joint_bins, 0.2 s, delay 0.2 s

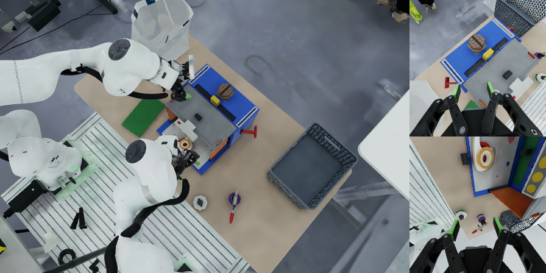R joints 25 -14 26 -133 -17 116 -25, 344 -98 157, 26 -24 -94, 96 -6 28, 80. L joints -27 -7 1 -125 -9 149 20, 563 115 238, 42 -30 -86, -65 -76 -5, 69. Camera 255 -259 1183, 21 20 -96, 68 -73 0

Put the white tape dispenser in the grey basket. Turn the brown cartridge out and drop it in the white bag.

133 150 136 149 117 110 129 255 127 139 128 144 127 121 129 220
